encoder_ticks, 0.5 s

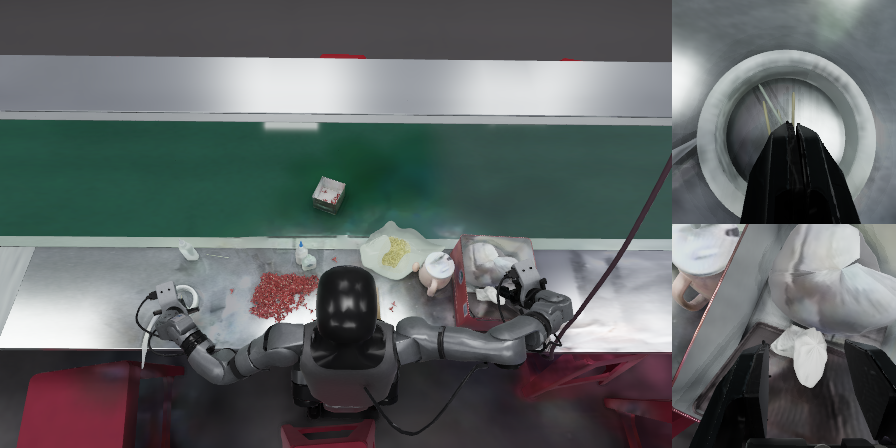R joints -60 -122 100 23 88 -4 64, 178 -418 174, 57 22 -79, 35 -93 -1, 44. L joints 12 55 49 21 -21 47 -40, 161 485 21, 61 21 -76, 36 -93 2, 1. Camera -183 35 1167, 47 0 -88, 2 -100 1
1368,654,3185,2311,3050,1999,2778,44,2182,2676,2602,2289,1811,2588,1594,1

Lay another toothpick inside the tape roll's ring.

1368,654,3185,2311,3050,1999,2778,45,2182,2677,2605,2300,1816,2577,1597,0
